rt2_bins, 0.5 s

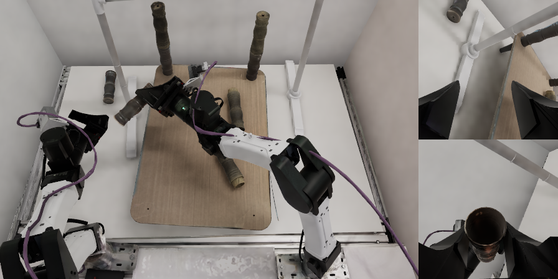R 377 189 291, 61 78 9, 38 -19 -91, 40. L 336 343 183, 95 7 -29, 27 -62 73, 67. Camera -141 -3 961, 50 1 -87, 5 -100 1

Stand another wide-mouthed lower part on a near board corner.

0 104 123 120 94 77 191 255 203 161 85 197 171 117 67
